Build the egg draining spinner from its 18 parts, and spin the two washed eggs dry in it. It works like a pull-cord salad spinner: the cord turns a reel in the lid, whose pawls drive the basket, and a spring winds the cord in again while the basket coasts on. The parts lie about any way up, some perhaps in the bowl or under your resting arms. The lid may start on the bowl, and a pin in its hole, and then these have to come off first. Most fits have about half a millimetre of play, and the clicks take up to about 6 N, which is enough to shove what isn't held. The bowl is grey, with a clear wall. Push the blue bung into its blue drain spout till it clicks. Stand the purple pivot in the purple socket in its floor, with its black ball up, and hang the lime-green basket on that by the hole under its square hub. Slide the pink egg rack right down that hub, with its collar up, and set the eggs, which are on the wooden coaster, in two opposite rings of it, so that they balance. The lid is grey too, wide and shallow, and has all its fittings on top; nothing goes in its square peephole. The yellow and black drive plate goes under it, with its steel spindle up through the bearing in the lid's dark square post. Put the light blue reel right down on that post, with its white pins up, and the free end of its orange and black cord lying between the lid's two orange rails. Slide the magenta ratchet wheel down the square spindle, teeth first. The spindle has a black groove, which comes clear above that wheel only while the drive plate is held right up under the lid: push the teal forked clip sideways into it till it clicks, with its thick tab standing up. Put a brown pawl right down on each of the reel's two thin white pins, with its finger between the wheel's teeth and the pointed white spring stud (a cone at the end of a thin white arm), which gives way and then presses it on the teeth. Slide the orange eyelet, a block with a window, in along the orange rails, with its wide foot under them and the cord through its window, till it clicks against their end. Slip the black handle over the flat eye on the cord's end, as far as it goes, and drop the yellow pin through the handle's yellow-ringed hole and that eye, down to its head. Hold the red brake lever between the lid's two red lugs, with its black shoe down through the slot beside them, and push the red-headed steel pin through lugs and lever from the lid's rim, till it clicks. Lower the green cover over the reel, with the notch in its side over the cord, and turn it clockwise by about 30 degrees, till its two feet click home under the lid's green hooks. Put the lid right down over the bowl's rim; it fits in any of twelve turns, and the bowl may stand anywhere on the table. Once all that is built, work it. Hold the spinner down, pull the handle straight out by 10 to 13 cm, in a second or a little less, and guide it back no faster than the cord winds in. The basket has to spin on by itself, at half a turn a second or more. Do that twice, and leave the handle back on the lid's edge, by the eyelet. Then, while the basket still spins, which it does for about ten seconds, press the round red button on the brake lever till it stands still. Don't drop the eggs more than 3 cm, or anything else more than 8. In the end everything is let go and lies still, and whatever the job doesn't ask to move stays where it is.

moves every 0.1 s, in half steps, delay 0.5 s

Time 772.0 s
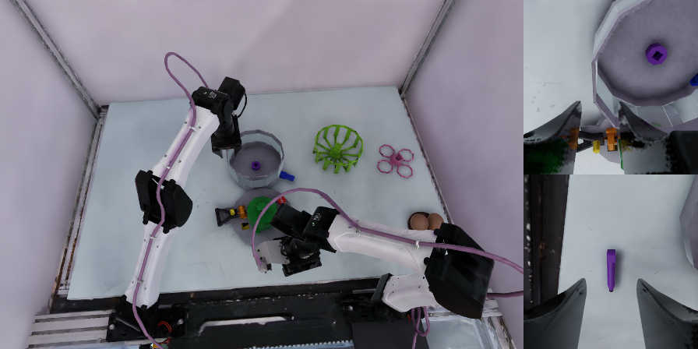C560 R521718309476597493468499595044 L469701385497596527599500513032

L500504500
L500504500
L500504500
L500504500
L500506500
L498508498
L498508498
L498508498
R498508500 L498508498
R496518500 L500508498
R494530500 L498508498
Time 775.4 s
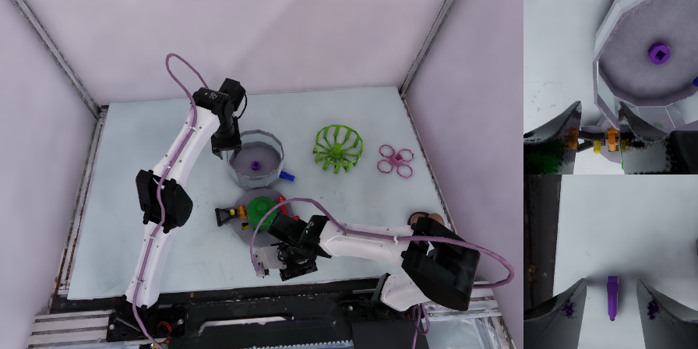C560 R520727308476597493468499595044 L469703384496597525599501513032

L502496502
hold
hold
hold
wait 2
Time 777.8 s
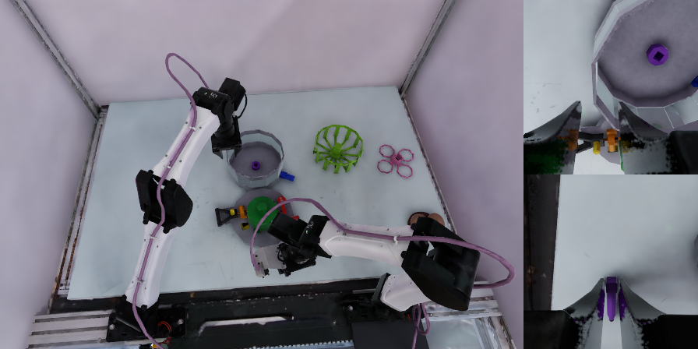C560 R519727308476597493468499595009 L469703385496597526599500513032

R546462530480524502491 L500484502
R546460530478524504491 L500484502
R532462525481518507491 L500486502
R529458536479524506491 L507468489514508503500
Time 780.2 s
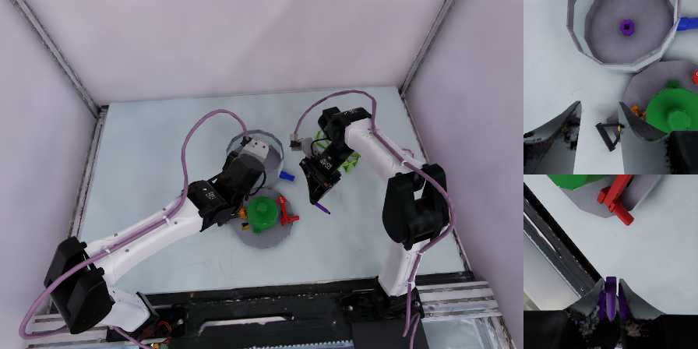C560 R528698344450582473560556557009 L480682355508557582588534467032

R426452542463550507491 L523468470547524518500
R435460533473536508491 L517476483535516513500
R427462528473534508491 L516482497527512510500
R414462525475532508491 L515486511521508508500
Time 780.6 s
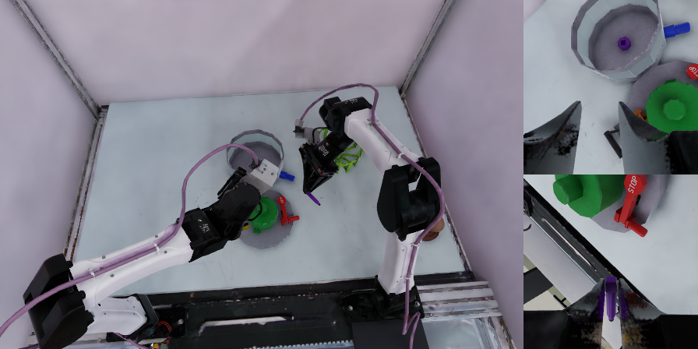C560 R524693350443578474571563532009 L483678348519539590579548462032

R403462530479530508491 L515496511517508509500
R399464532481530509491 L515508515511506509500
R407466531481530509491 L514516519507504509500
R417470529483528509491 L514524523504502506500
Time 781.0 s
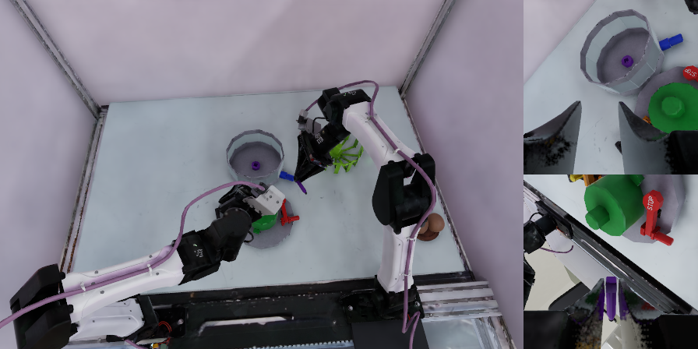C560 R518688355437574477575566506009 L486674343529524593571560463032

R428472526485524509491 L512530525499502508500
R438476523489518509491 L512532521500502506500
R444476520491514509491 L512528521500502506500
R451478516495512510491 L516526521
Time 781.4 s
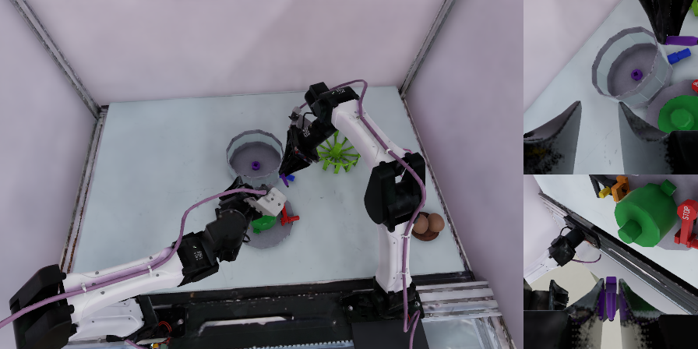C560 R507685358434572479574566489009 L487669344531516594569564467032

R455480514495510508491 L516528521498504506500
R457480513497508508491 L516526521
R457482513499506508491 L516520521
R459482513499506508491 L518518522
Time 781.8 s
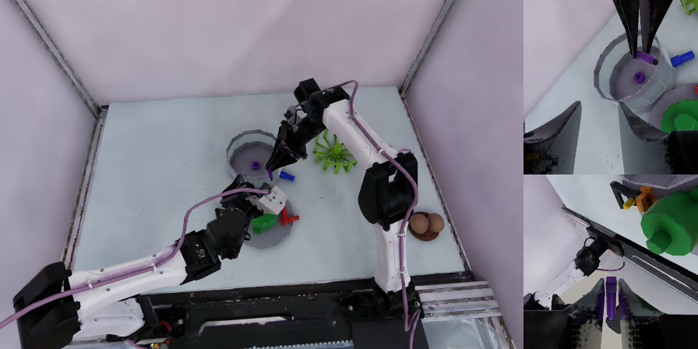C560 R499682361431570481572565476009 L487670345530515594569565468032

R461484511499504508491 L518518522
R467486509501502508491 L517518517
R471486508503500508491 L515518515
R475488506503498508491 L515516513
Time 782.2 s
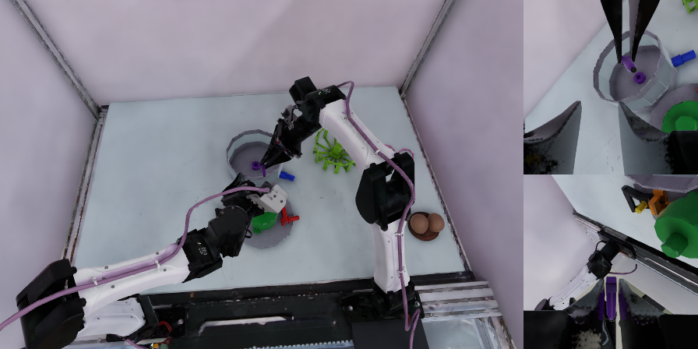C560 R495681363430569483570564469009 L487671347530515594568566467032

R477488506503498508491 L513514513
R478488504504498506491 L513514513
R478488504504498506491 L511514511
R480488504504498506491 L507508507
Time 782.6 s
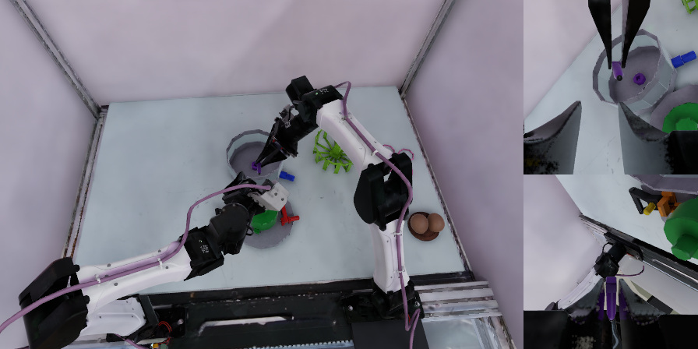C560 R493681363429569484569564466009 L488671348531516594568566467032

R486492503504498506491 L506500502
R494496502 L502496500
hold
hold
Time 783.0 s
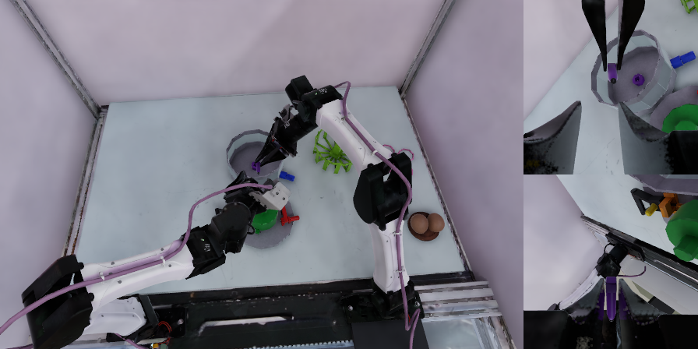C560 R492680364429568484569564465009 L489673349531516594567566466032

R502502498
R504502498
R504502498
R504502498
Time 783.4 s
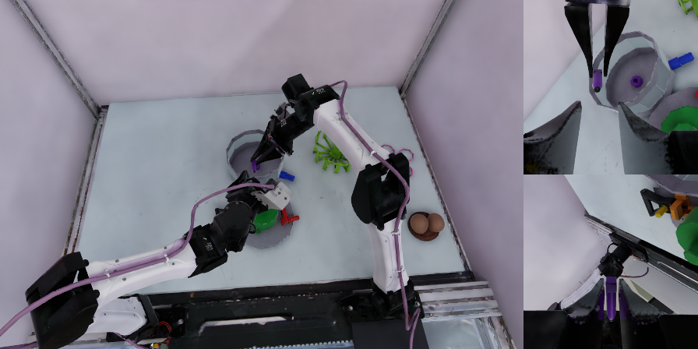C560 R489679364427566485567567468009 L490673350532516593567566466032

R504502498
R504502498
R504504498
R504502498
R502502498
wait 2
L501504514502500500500
L504506526
L504506526
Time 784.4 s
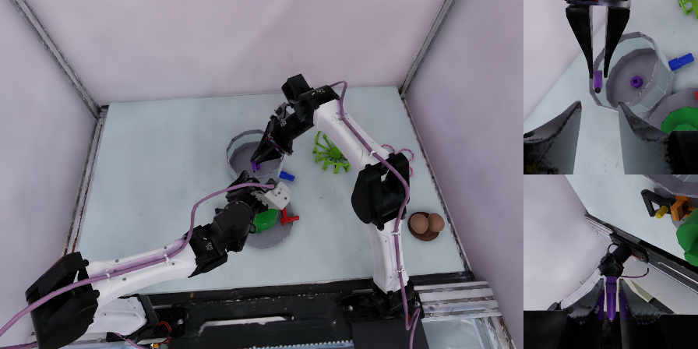C560 R489679364427566485567567467010 L490673350532516593567566466032

L510504527504500500500
L514494523
L514488525506502496500
L512488521506502496500
L510490521504502496500
L511490519
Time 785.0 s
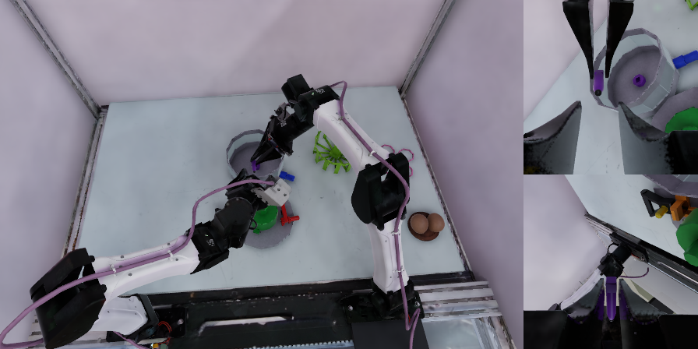C560 R489679364427566485567567467010 L489675352530517594566567467032

L512492521
L512492521
L511494517
L509492511
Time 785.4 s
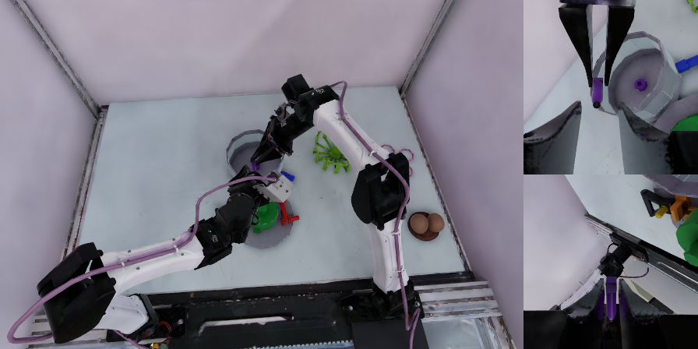C560 R489679364427566485567567467010 L490676355530516594566568467032

L508492505
L508490505
L508490505
L508490505
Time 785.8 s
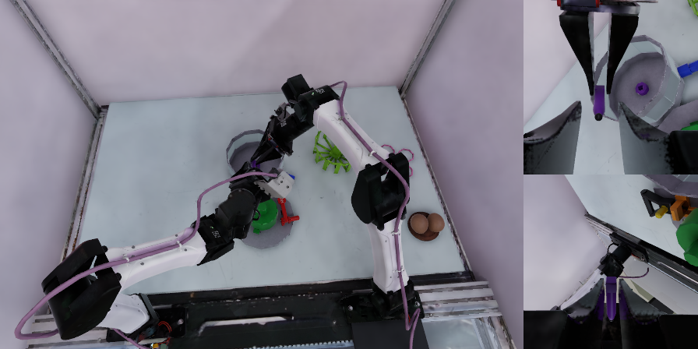C560 R489679364427566485567567467010 L491676358530516594566567467032

L506492502
L504496502
hold
hold
L500502500500500502468
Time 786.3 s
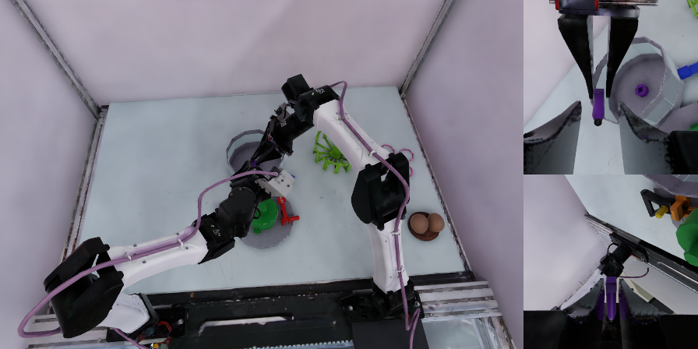C560 R489679364427566485567567467010 L491676358531516594566567467032

L498500500500500502468
L498500500500500500478
L498498500502498500492
L496498500502498500492
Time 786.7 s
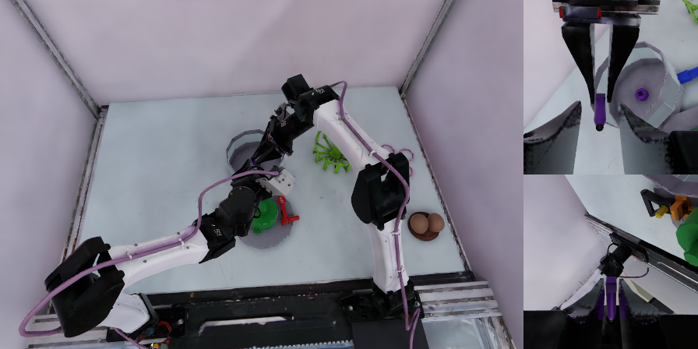C560 R490679364427566485567567467010 L492675359531514594567567467032

L496500500502498500492
hold
hold
hold
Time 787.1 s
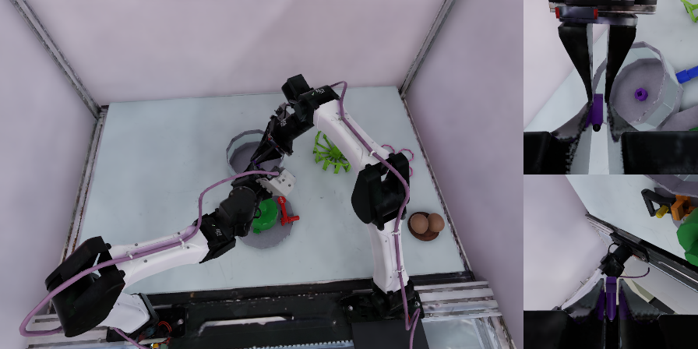C560 R489679364427566485567567467009 L492675359532515594566567467009

hold
R502500498500500498525
R502500498500500498525
R502500498500500498523
L496508498
L498512498
R498498502 L498514498494500504492
R498496502 L498512498
R498496502 L500510498
R498496502 L500508498
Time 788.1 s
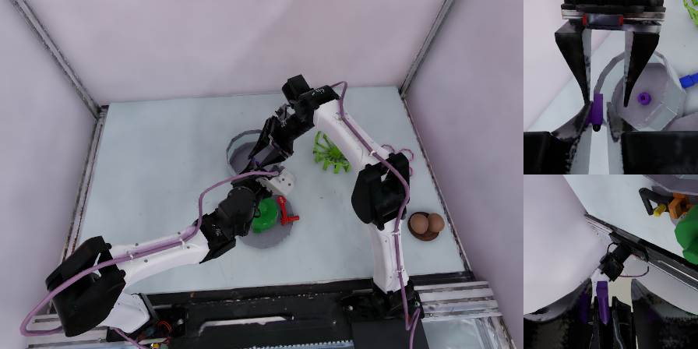C560 R490680364427567484568565466033 L492673359532512594567567469009

R498496502 L500504498
hold
R498496502 L502496500
R498496502 L502494500
L502492500
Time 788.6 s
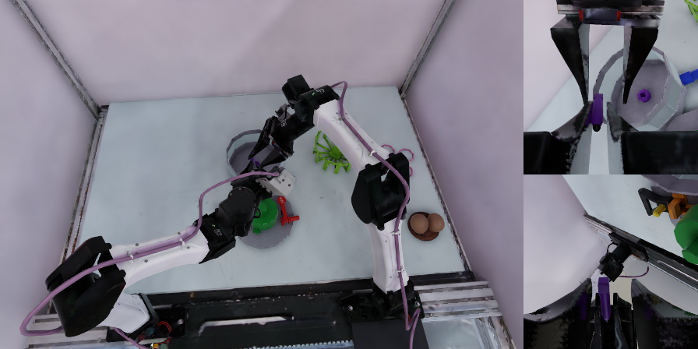C560 R490680364427567484568565466033 L492675359531513594566568468009

L502492502
L502490502
L502490502
L504492500
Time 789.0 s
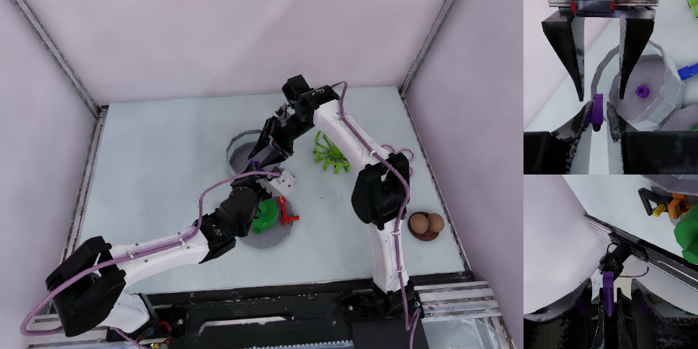C560 R490680364427567484568565466033 L491676359531515594565568467009

L504492500
L504492500
L502492502
L500494500
L500498500
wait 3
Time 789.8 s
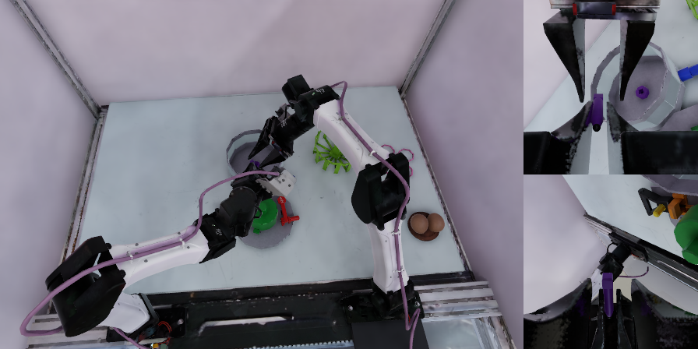C560 R490680364427567484568565466033 L492675359531515594566568467009

R510494505
R519488508
R537474511
R555470509
R575492516495508486506
R588520525496514474506
R590552529497518464511
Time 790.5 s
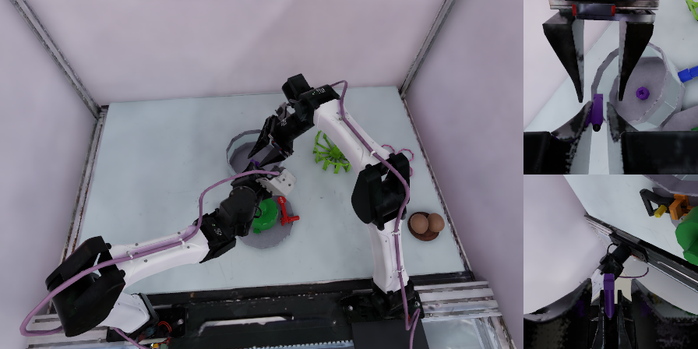C560 R490678364427567485567567468033 L492675359531515594566568468009

R590564531502520456508
R570554524503516464506
R574556526503518462505 L499510510492498497492
R580560527505520460500 L499518518482494495492
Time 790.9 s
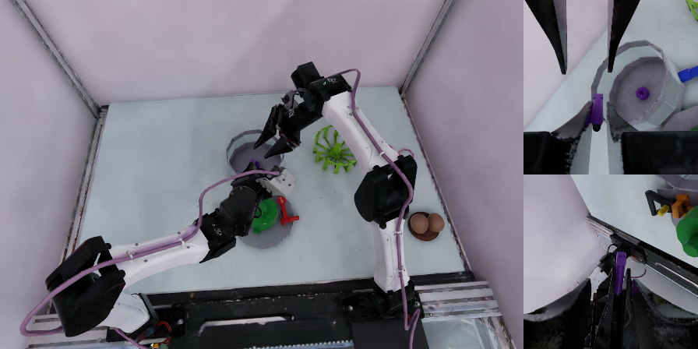C560 R495672368427567490567569472036 L492675359531515594566568468009

R570552524505518466500 L501520518482494495492
R576556530507520462500 L502532528473492492492
R579556539511522461500 L503556532462490493492
R568550532509518467500 L504564528462492497492
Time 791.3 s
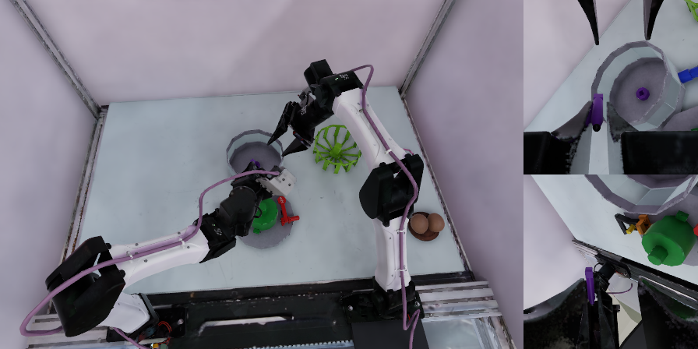C560 R505678373437578498574559469046 L492675359531515594566568468009

R575554536509520465500 L502574530456492498492
R583556541511522463500 L502580526452492498492
R572550532509520469500 L502570520458494499492
R579552535511522465500 L502574522456492496492
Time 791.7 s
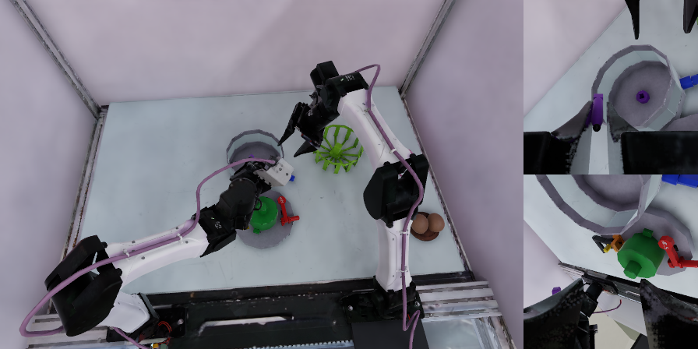C560 R513683376450586506580549466049 L491673362528517594572561467009

R583552539513524461500 L498580520452490496492
R572544534511522467500 L501570518458492497492
R579548539513524463500 L498574520456490496492
R587552541513526461500 L497578518452490496492
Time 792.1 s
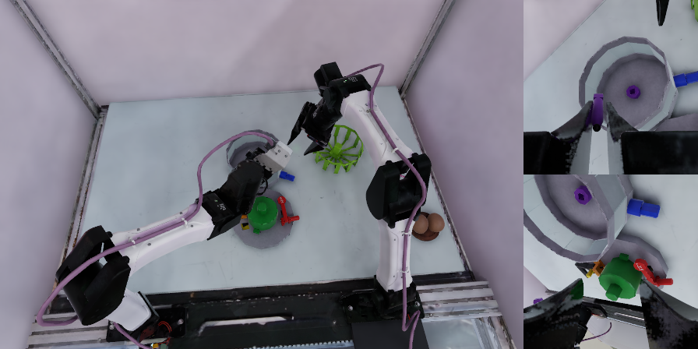C560 R521689381464592515584539463049 L491677369525530592577552462009

R577550534511524467500 L499568514458492497492
R585550537513526463500 L497572518454490496492
R589552541515528461500 L493578513450490496492
R577546534513526467500 L497568512456492496492
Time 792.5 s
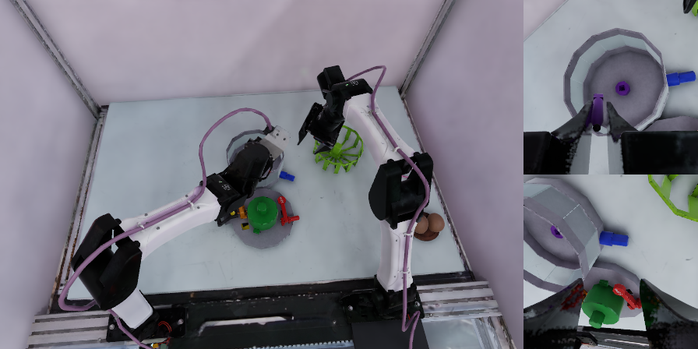C560 R529694386478595523587529460049 L491683374522543588581542459009

R585548537513528463500 L495572512454490496492
R591552541515530461500 L491578507450490496492
R582550533511526465500 L496568506456492496492
R580556529509526467500 L495574508452490494492
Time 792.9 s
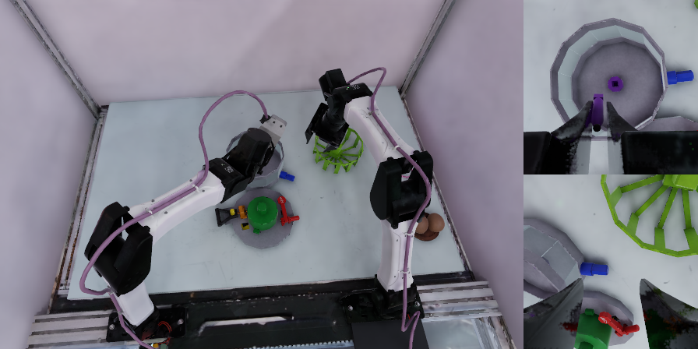C560 R537700391494595530588519456049 L491688379521555581585531457009

R578558526509524467500 L490580505446488496492
R565558517504522472500 L493580511442488493492
R554554508500518480500 L492584505442488493492
R542548503495516486500 L487580485450492498492
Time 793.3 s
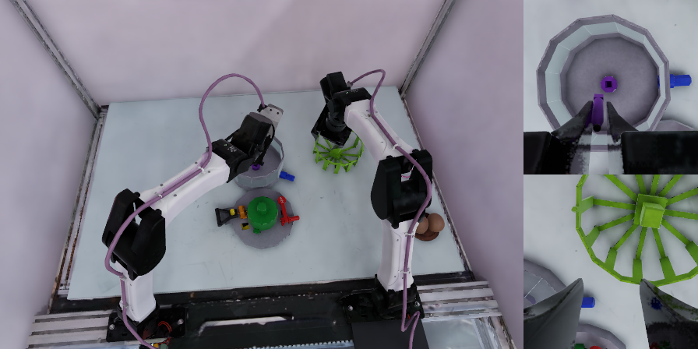C560 R545703396510592538586511451049 L492692385520566573588520458009

R534548499493514489500 L488576469460496501492
R533550495491512489500 L491566465470498504492
R531550494491512491500 L498556472480500504492
R529548492491510491500 L498552478484500505492
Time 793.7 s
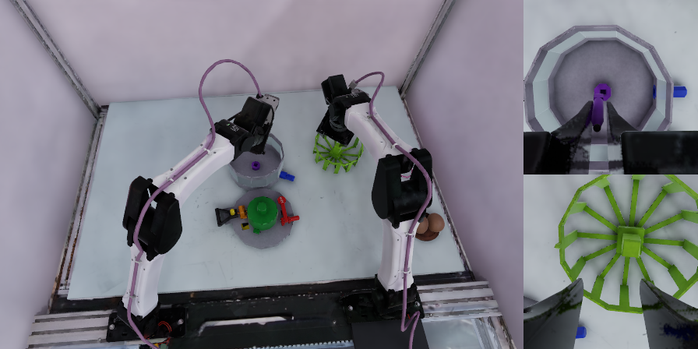C560 R551705400521588543584506447049 L492698392521575562592507461009

R519536491493508493500 L498556480484500505492
R509518493496504496500 L498560480486502505492
L498566480486502505492
R496494500 L495568482485502507492
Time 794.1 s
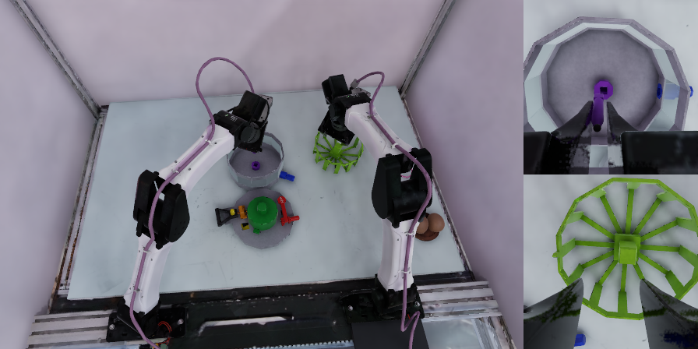C560 R553706401524586544583505445049 L490703393520582553593500464009

R496494500 L497556486488500505492
R496494500 L499546490490500503492
R498494500 L499544488490500503492
R498494500 L497544486490500505492
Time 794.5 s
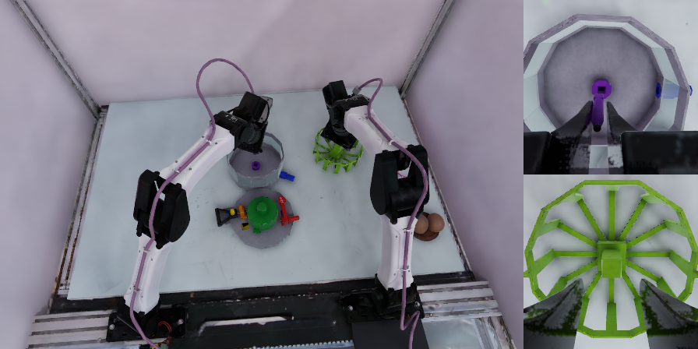C560 R556712400529587539581499441049 L490705392520583552593499464009

R500494500 L497544486490500505492
R498494500 L497542486490500505492
R498494500 L497538486490500505492
R498494500 L497530488492502503492
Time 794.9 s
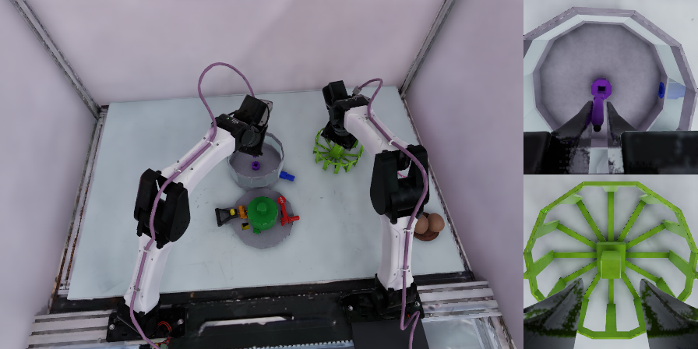C560 R556712400530587539580499441049 L490708392520584551593499464009

R500494500 L499514490494502502492
R500494500 L501502492
R498494500 L500494498
R498494500 L500494498
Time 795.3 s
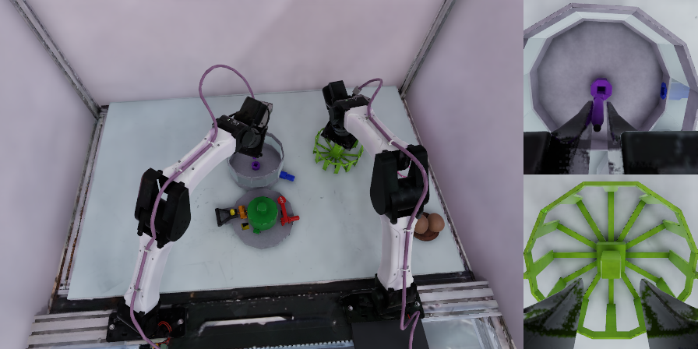C560 R556712400530587539580499441049 L490710391520585550593499464009

R498494500 L500494498
R500496500 L500494500
R500496500 L502492502
R498496500 L502492504
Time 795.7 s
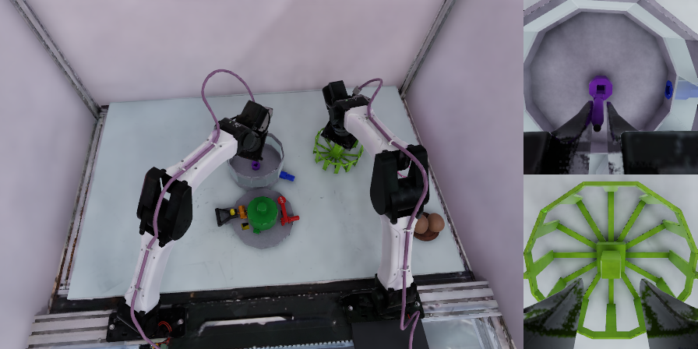C560 R556712400530587539580499441049 L490714390519586547593499464009

R498496500 L502492504
R498496500 L502496502
R500496500
R500496500
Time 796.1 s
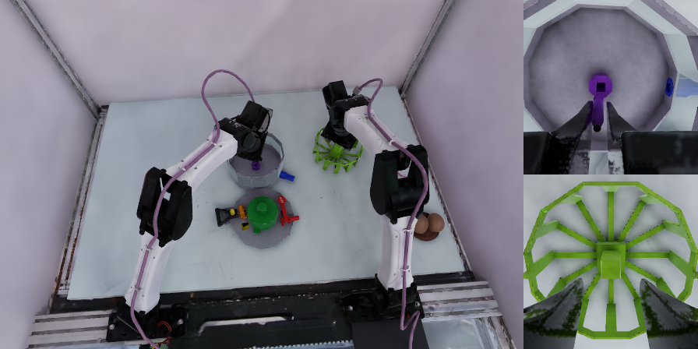C560 R556712400530587539580499441049 L489714389519587546593499464009

R498496500
hold
hold
hold
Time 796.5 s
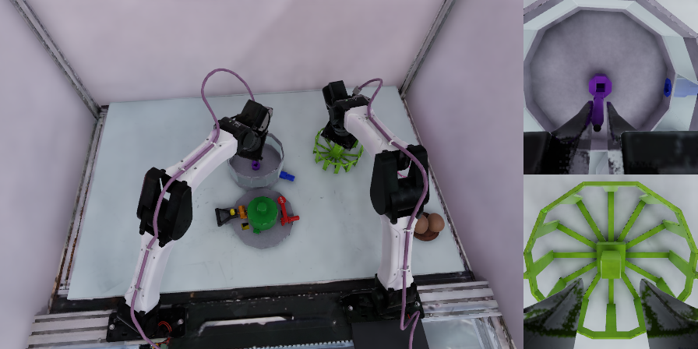C560 R556712400530587539580499441049 L490713390519587546593499464009

hold
L504504500502498500492
L510508501
L510508501502496500492
L512512503500494500492
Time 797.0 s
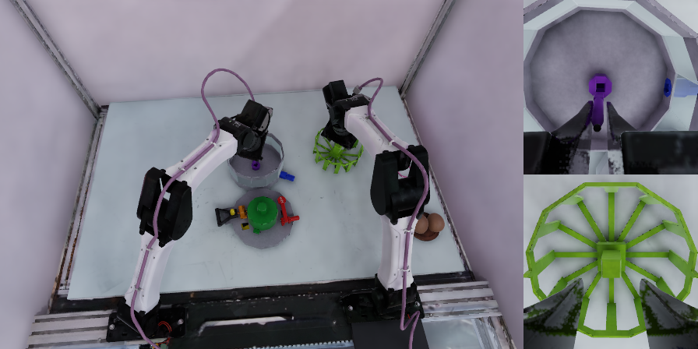C560 R556711400530587540581500441049 L490713390519587546593499464009

L510518505500492500492
L507520507500494500492
L504520506502494500492
L503510508
L503506508
L502508504
L502508502
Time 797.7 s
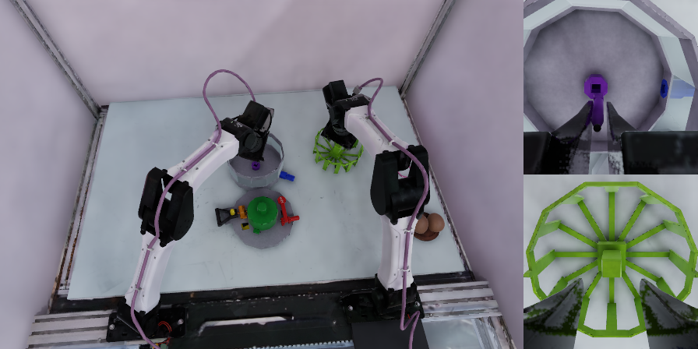C560 R556711400529587540581500441049 L491714389519587546594498465009

L500510502
L500508502
L500506502
L500506500
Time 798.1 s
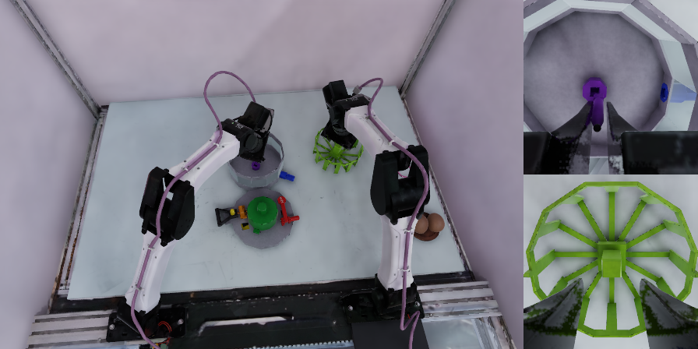C560 R556711400529587540581500441049 L491715390519586546594497466009

L500506500
L500506500
L500504498
hold
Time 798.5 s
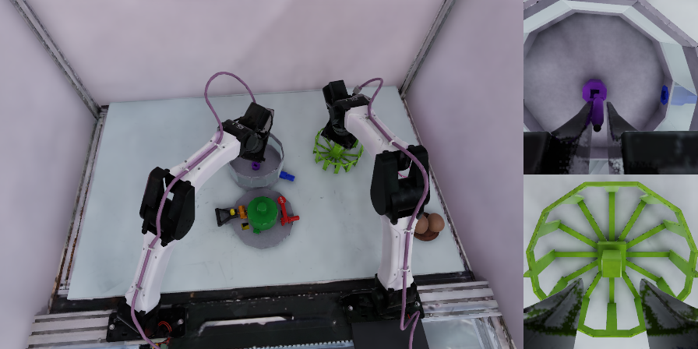C560 R556711400529587540581500441049 L491716390518586547594498467009

hold
hold
hold
L494498502
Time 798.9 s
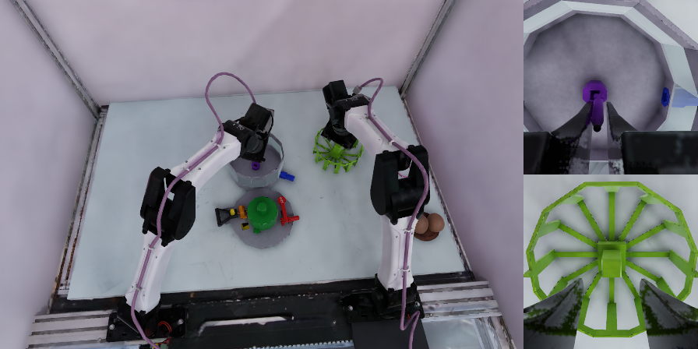C560 R556711400529587540581500441049 L491716390518586548594499467009

L490498505500498500492
L490498505500496500492
L489496507
L487496507500494500492
L485498509500492500492
L487496509500494500492
L487498507
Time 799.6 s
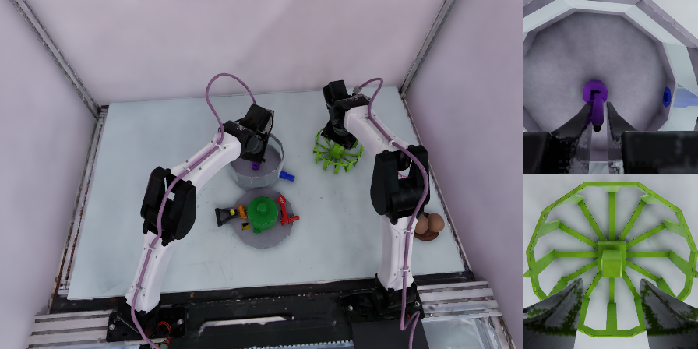C560 R556711400529587540581500441049 L491717390518586547595499467009

L487496507
L487498507
L487498507
L489498507
L494498504
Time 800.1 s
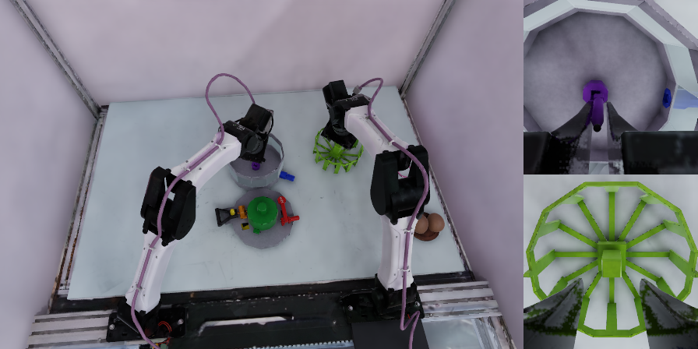C560 R556711400529587540581500441049 L491717390517586548595499469009

L494498504
L496496502
hold
hold
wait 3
